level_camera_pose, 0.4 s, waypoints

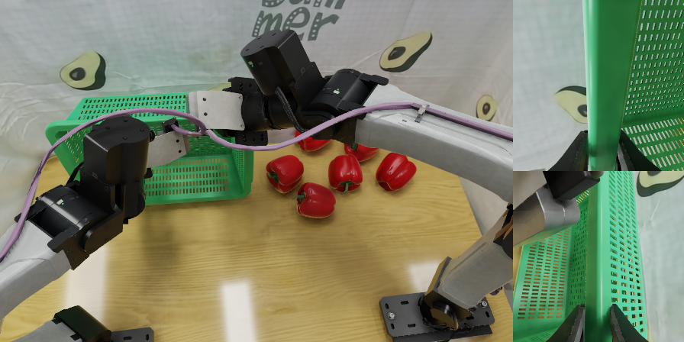R -71 494 400, -73 58 36, -7 -58 81, 15. L -216 493 388, -24 31 92, 4 95 -31, 18. Camera 773, 0 86 52, 100 0 0
R482624350427558536493442581015 L446623347476531592504595469018

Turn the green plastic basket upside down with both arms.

R485621340420522555500407537000 L446628330464532588505595468015
